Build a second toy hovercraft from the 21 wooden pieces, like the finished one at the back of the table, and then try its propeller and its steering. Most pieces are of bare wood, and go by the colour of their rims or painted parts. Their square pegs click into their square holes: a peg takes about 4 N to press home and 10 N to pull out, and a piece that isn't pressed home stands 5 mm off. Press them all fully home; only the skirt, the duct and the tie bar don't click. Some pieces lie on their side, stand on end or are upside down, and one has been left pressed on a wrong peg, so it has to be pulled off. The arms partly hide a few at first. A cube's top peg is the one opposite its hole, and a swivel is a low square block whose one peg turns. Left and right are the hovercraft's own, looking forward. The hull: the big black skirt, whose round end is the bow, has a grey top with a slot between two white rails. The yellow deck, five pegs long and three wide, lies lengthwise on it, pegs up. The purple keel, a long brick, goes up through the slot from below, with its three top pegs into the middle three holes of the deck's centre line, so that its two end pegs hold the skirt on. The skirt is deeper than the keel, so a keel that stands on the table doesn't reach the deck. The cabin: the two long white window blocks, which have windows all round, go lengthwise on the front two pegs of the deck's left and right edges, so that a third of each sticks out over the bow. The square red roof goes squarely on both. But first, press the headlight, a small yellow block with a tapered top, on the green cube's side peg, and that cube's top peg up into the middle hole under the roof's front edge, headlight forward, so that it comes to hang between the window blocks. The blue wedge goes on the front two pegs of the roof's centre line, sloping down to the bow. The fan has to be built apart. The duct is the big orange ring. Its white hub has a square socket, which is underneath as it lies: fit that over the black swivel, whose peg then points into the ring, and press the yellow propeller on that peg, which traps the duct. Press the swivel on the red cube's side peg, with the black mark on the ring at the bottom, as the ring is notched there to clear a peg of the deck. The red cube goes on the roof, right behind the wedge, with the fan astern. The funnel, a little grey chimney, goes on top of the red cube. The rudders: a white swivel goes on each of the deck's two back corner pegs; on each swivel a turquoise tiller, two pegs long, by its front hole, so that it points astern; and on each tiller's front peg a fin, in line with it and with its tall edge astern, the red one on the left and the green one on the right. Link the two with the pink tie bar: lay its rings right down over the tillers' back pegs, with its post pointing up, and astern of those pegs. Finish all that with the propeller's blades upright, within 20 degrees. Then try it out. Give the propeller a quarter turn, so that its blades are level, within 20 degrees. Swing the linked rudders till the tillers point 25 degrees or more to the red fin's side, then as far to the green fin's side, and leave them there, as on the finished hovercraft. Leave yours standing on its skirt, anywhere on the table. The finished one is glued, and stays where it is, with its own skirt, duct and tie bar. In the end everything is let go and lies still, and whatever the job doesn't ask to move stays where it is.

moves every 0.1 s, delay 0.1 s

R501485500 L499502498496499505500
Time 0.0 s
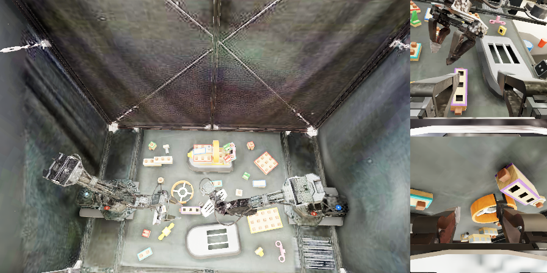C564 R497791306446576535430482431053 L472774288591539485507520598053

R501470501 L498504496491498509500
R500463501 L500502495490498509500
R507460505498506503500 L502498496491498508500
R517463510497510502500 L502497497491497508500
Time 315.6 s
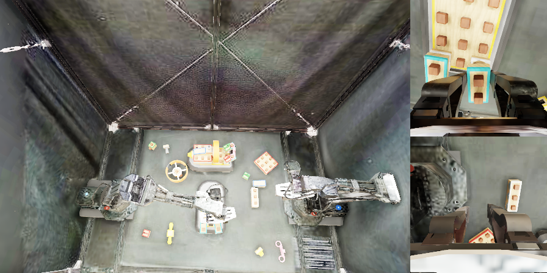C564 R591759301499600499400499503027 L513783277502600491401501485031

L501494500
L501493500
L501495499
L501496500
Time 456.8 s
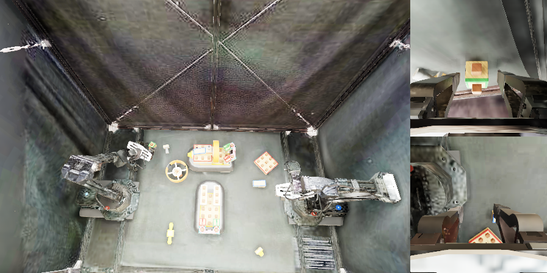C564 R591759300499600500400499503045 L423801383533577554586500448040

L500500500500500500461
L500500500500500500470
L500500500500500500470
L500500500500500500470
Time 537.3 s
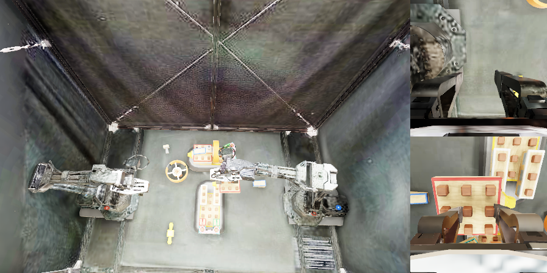C564 R524764319501600498400501507045 L423759305501600500400501503045

R486493497502521502490
R486493498501522502490
R486493497502522502490
R487494496501521501490
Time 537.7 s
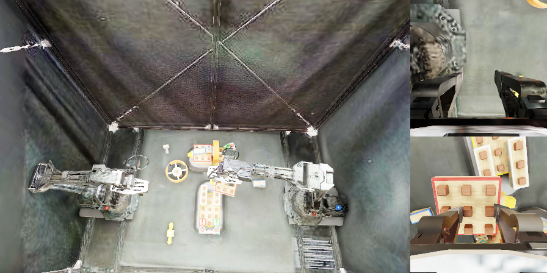C564 R521764319501600499407502535045 L423759305501600500400501503045

R486494497502521502490
R486493496502521502490
R487493496502522502490
R487493496502521502490
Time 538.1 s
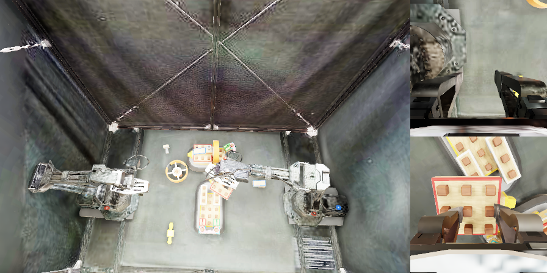C564 R517765318501600499420501560045 L423759305501600500400501503045

R487494496501521502490
R487494496501521502490
R487494496501522502490
R488494496502522502490
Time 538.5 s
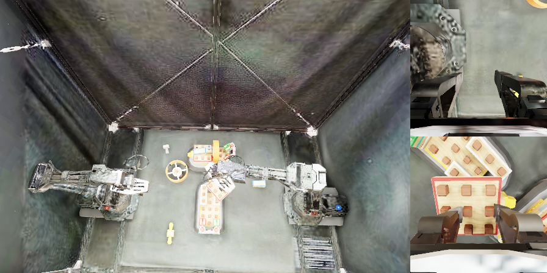C564 R514765317500600499440501580045 L423759305501600500400501503045

R487494495502521502490
R487494495502521502490
R488493495501521502490
R489494495501522501490
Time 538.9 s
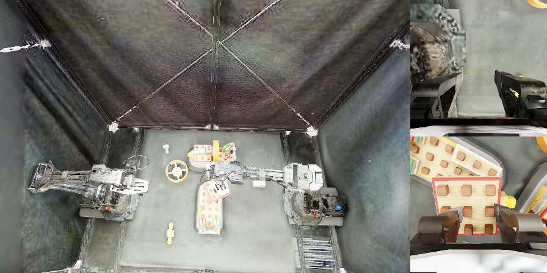C564 R511766316500600500465501594045 L423759305501600500400501503045

R488493495501522502490
R488494495501522502490
R488494494501521502490
R490498496501515502490
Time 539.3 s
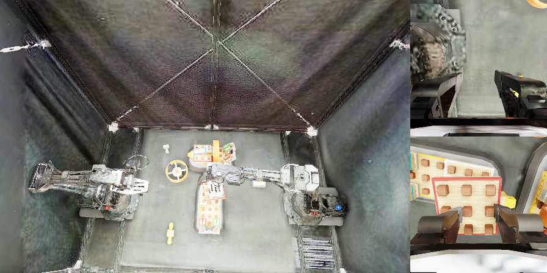C564 R508766315501600500494500600045 L423759305501600500400501503045

R493502496501508502490
R494503497501504502490
R496503497501503502490
R498504496
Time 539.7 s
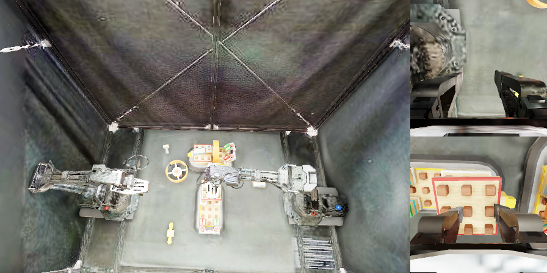C564 R507768315500600500502500600045 L423759305501600500400501503045

R498505496501502501490
R498503496
R499500495
R499498495
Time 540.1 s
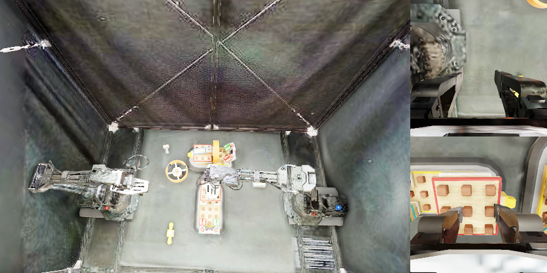C564 R506770315499600500504500600045 L423759305501600500400501503045

R499497494
R499497494
R499497495
R499496495
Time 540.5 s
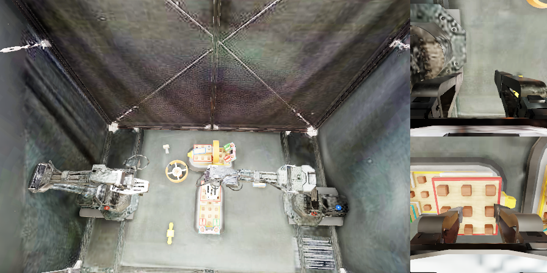C564 R506771314499600500504500600045 L423759305501600500400501503045

R499496496
R500496496
R499497497
R499497498
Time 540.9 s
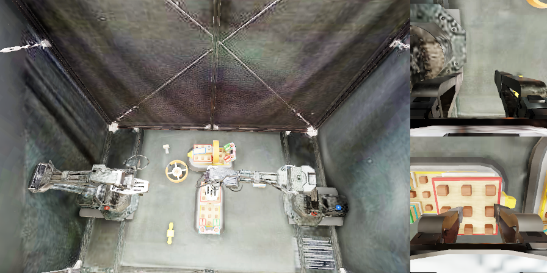C564 R506771313499600500504500600045 L423759305501600500400501503045

R500497500
R500497501
R500497500
R500497501
R500497501
R500498501
hold
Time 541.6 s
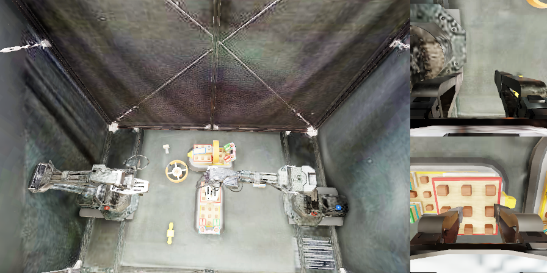C564 R506770313499600500504500600045 L423759305501600500400501503045

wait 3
R500500500
R501500499500501500490
hold
hold
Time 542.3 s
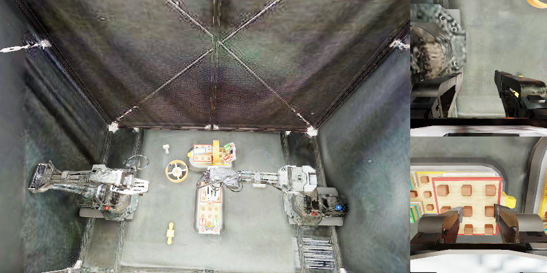C564 R506770313499600500505500600045 L423759305501600500400501503045

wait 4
R499500499
R498501497
R498501498
R498500498
hold
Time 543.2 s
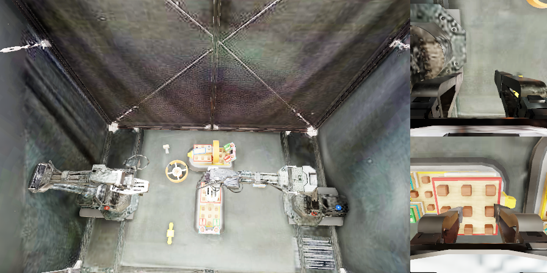C564 R506770312499600500505500600045 L423759305501600500400501503045

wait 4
R499500501
R499501502
R498501502
R499501502
R499502502
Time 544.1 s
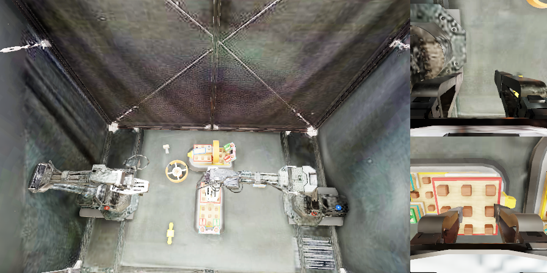C564 R506770312498600500505500600045 L423759305501600500400501503045

R500502502
R500502502
R500501502
R500501501
R500501502
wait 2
R501501501500500499490
R501503501
R501504500500500498490
R501504501
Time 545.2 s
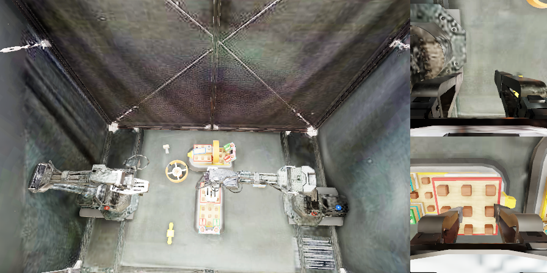C564 R506771312499600500505500600045 L423759305501600500400501503045

R501505501
R501504500500500499490
R501503500
R501503500
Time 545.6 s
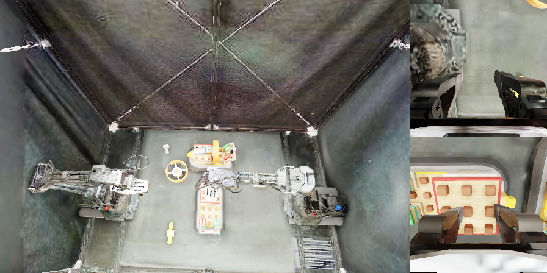C564 R506772312500600500505500600045 L423759305501600500400501503045

R501502501
R501502501
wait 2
R501502500
R501503500
R501503500
R501503499500500498490
R501503500
R501502500
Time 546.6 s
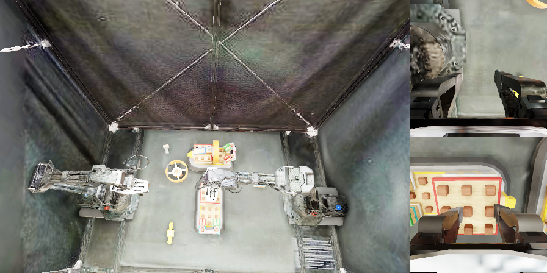C564 R506773312502600501505499600045 L423759305501600500400501503045

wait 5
R499502500
R499504500
R499505499
R499506500
